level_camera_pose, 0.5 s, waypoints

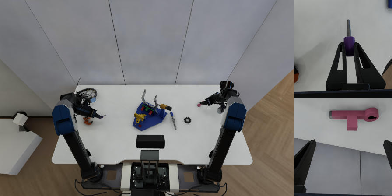R 406 886 595, -28 84 46, -85 0 -53, 96. L -314 881 461, 64 77 6, 73 -58 -36, 14. Camera 951, -1 82 57, 100 1 0
R602722399472584546415500447096 L422720365564577506573442464014

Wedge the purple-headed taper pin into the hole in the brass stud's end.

R602722399472584546415500447097 L439718374566575501573435520000
